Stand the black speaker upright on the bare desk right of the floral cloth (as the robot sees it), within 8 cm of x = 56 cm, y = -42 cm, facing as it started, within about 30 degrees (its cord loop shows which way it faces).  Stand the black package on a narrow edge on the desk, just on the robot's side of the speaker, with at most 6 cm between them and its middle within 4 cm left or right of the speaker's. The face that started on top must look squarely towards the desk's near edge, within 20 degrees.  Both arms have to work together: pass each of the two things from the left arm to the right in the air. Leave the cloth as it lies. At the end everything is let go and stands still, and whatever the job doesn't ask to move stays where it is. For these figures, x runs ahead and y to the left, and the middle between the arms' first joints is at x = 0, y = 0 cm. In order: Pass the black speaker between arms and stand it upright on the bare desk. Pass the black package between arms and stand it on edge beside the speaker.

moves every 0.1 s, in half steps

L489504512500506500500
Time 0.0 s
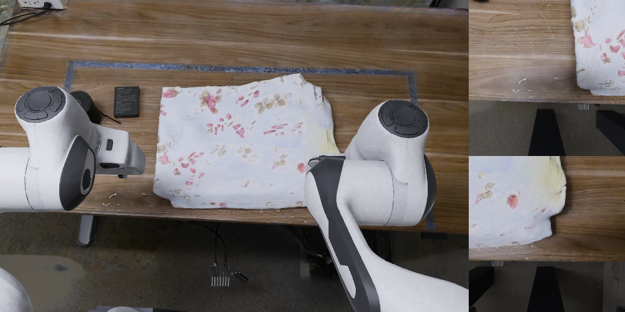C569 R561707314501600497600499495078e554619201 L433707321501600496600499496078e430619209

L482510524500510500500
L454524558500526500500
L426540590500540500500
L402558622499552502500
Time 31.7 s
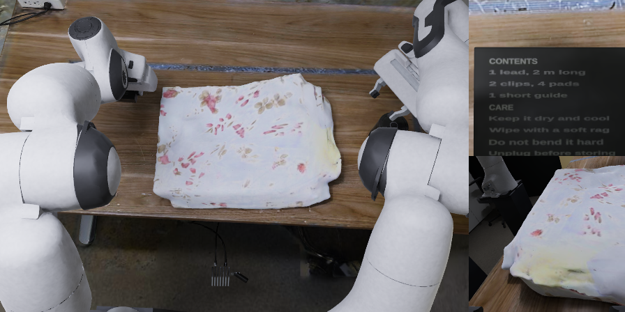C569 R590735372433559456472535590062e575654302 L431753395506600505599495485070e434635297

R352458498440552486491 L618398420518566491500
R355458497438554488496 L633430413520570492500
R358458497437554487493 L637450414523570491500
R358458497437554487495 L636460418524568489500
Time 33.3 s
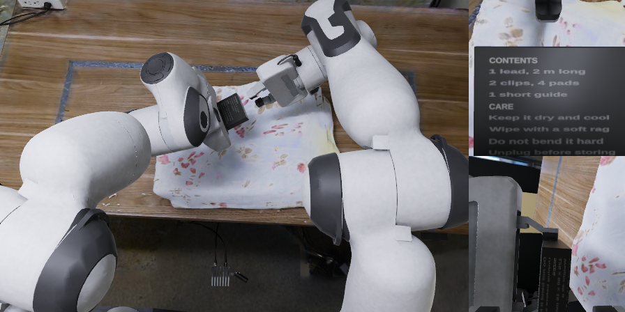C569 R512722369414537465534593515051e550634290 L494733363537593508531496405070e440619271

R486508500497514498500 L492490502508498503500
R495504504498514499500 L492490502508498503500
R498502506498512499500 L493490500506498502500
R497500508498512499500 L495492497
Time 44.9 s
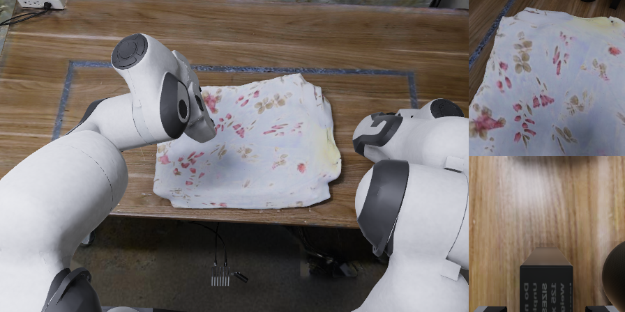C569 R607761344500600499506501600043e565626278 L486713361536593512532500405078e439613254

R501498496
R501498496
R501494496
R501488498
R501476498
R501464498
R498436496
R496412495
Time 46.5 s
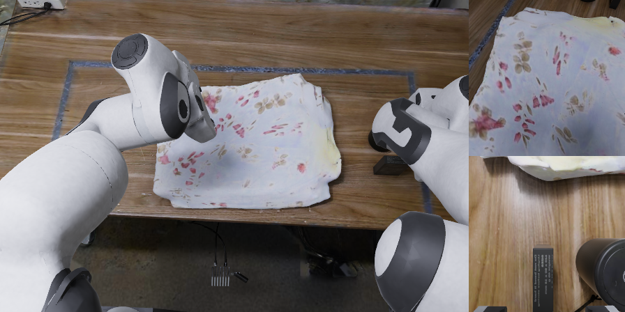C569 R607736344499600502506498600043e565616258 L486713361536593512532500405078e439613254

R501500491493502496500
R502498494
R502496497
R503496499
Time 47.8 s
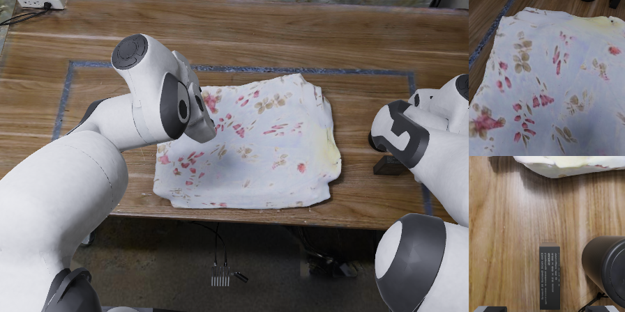C569 R607736343500600500507500600043e565616257 L486713361536593512532500405078e439613254

hold
hold
hold
hold
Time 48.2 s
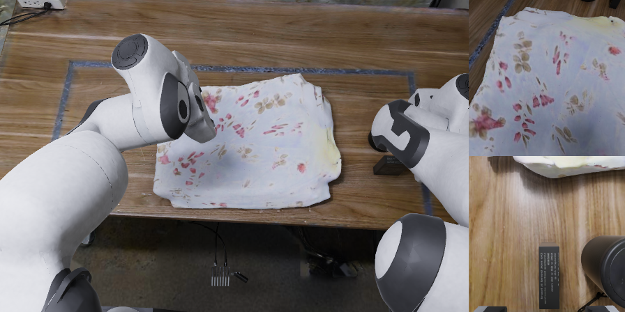C569 R607736343500600500507500600043e565616257 L486713361536593512532500405078e439613254

hold
hold
hold
hold
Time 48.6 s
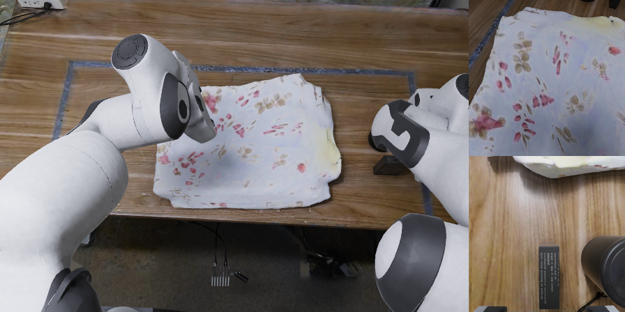C569 R607736343500600500507500600043e565616257 L486713361536593512532500405078e439613254

done
